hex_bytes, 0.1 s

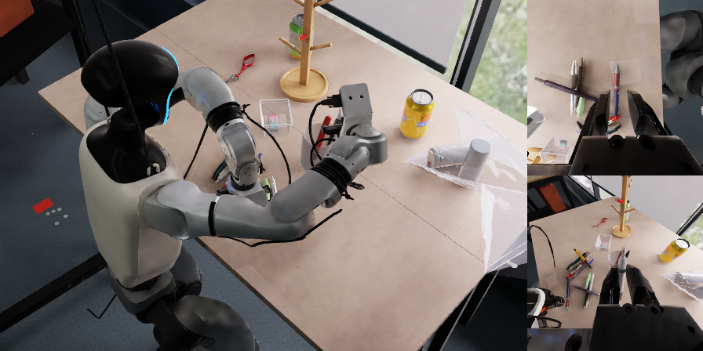R 150 825 817, -17 50 85, 98 1 19, 10. L -40 1010 738, -1 100 -1, -91 -1 -42, 23. Camera 1069, 0 77 64, 100 0 0

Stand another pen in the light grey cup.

8027FF7FC800800800FFF7FB8027F9800800800B5D
